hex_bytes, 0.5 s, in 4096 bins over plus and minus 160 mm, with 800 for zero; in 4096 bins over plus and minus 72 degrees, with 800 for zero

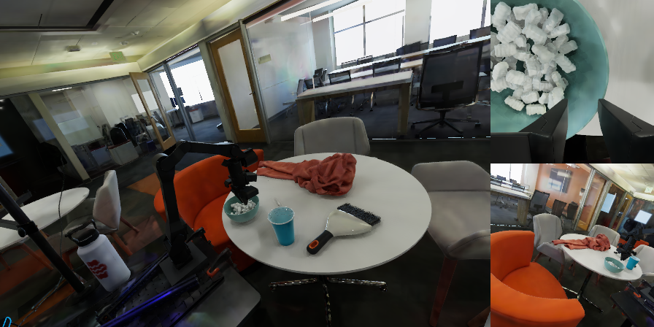R -130 479 742, -3 100 -1, 56 0 -83, 22. Camera 589, -10 38 92, 97 25 0

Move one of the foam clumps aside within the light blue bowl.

7477138597FC7FC7A1BE5
